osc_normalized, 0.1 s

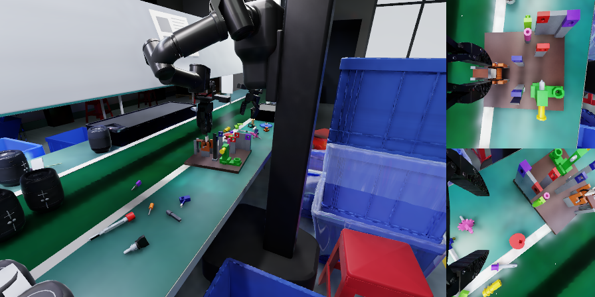R 136 -301 156, 17 25 -95, 82 -57 0, 105. L 238 35 153, -1 0 -100, -12 99 0, 33. Camera -341 1039 533, 40 -83 -38, -90 -43 0

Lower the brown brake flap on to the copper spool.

[0.000, 0.000, 0.000, 0.000, 0.000, 0.000, -1.00, 0.000, 0.000, 0.000, 0.000, 0.000, 0.000, 0.44]
